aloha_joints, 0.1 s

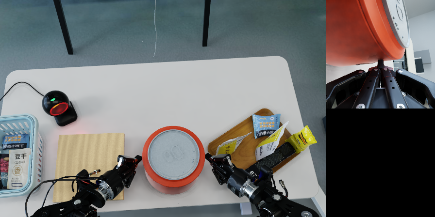R joints 5 -51 36 108 -23 -2 8, 343 -165 44, 70 58 -40, 50 0 87, 0. L joints -22 36 -22 -115 17 28 0, 346 67 44, 67 -58 -47, 57 0 82, 0. Camera 86 -5 1068, 39 -2 -92, -4 -100 0
[-0.388, 0.630, -0.376, -2.005, 0.304, 0.489, 0.009, 0.00, 0.091, -0.883, 0.637, 1.888, -0.393, -0.040, 0.137, 0.00]

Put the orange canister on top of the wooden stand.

[-0.405, 0.626, -0.385, -2.070, 0.298, 0.480, 0.018, 0.00, 0.101, -0.894, 0.648, 1.959, -0.375, -0.014, 0.132, 0.00]
